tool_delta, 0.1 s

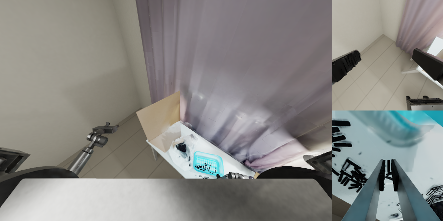R 478 1223 157, 0 100 0, 97 0 23, 11. L -528 874 574, 0 67 74, 100 0 -1, 96. Base. Camera 1237, -1 75 66, 100 1 0

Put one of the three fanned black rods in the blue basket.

R500500501500500500496 L500500500500500500499 B500500500
